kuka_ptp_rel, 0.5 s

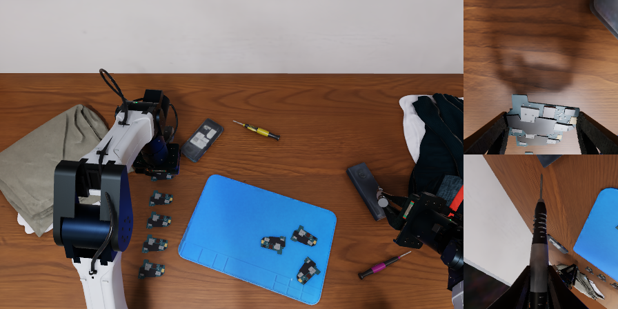R joints -28 57 42 -37 -42 89, 275 -266 196, 72 37 -58, -69 35 -63, 15. L joints -4 125 94 -61 1 -4, 406 217 38, -2 0 -100, -1 -100 0, 58. Camera 23 35 837, 48 1 -88, 1 -100 0

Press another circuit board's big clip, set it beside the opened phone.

R: PTP_REL {A1 -4.99, A2 0.00, A3 1.35, A4 -1.38, A5 0.09, A6 -0.08}
R: GRIP(0.0)
L: PTP_REL {A1 -0.05, A2 0.74, A3 -0.99, A4 1.79, A5 0.00, A6 -0.08}
L: GRIP(47.1)
